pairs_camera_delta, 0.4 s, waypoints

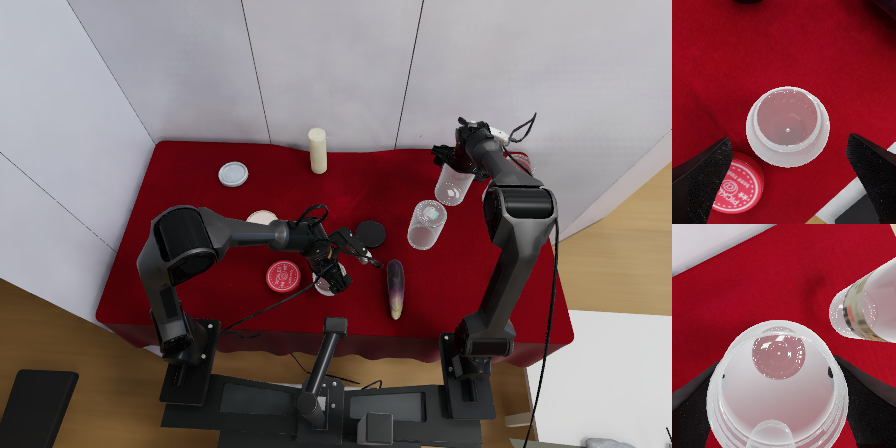R 332 -147 1045, 18 17 97, 88 41 -23, 84. L -20 117 967, 12 41 90, 62 68 -39, 100. Camera 976, 0 -50 -87

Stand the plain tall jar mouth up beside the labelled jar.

R: position x=+0 y=+8 z=+23 rotation rx=+0.3 ry=+0.2 rz=+0.2 grip=-13 | L: position x=+2 y=+15 z=+30 rotation rx=-0.3 ry=+0.1 rz=+0.2 grip=-1
